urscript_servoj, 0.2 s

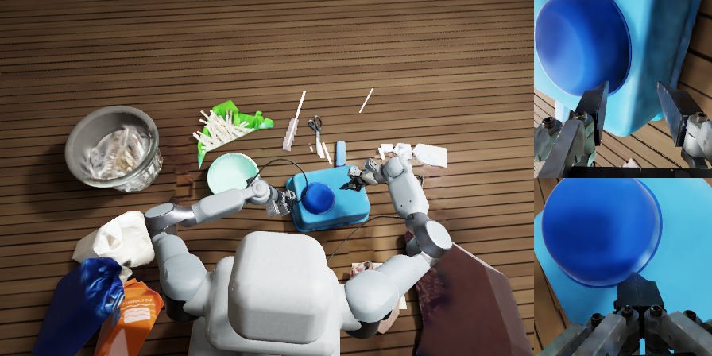R joints -11 43 -39 50 23 -6 -72, 503 -302 204, -3 54 -84, 94 -26 -21, 0. L joints 21 -59 45 -94 44 -7 46, 423 -75 209, 20 -52 -83, -30 77 -56, 41. Camera 16 24 1502, 36 2 -93, 8 -100 1
servoj([-0.1999, 0.7523, -0.6745, 0.8678, 0.4054, -0.1116, -1.2585]) # right
rq_move(255) # right
servoj([0.3724, -1.0212, 0.7939, -1.6415, 0.7677, -0.1281, 0.8097]) # left
rq_move(153) # left

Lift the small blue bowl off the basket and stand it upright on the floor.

servoj([-0.1990, 0.7663, -0.6743, 0.8220, 0.4096, -0.0874, -1.2738]) # right
servoj([0.3521, -1.0503, 0.8020, -1.6196, 0.7680, -0.1456, 0.8319]) # left
rq_move(156) # left
